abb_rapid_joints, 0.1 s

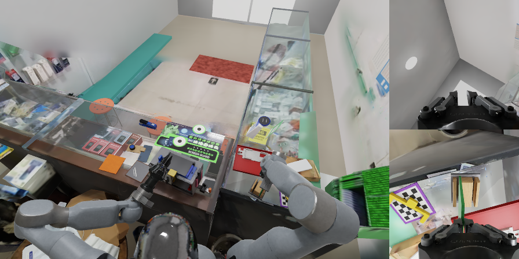R joints -75 -67 12 117 4 22 -25, 401 -468 174, 30 -23 -93, 61 79 0, 5. L joints 147 30 -76 -130 -17 5 -59, 483 31 313, 72 -61 34, -9 -57 -81, 17. Camera -105 -49 1154, 67 -5 -74, -6 -100 1
T_ROB_R: MoveAbsJ [-75.1,-66.8,11.8,116.5,4.2,21.6,-24.7], vmax, fine, tool0;
T_ROB_R: g_MoveTo 4.7;
T_ROB_L: MoveAbsJ [146.9,29.5,-75.8,-129.6,-17.1,5.2,-59.1], vmax, fine, tool0;
T_ROB_L: g_MoveTo 17.4;

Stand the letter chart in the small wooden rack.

T_ROB_R: MoveAbsJ [-75.1,-66.5,11.7,117.0,4.2,20.5,-24.6], vmax, fine, tool0;
T_ROB_R: g_MoveTo 0.0;
T_ROB_L: g_MoveTo 17.9;
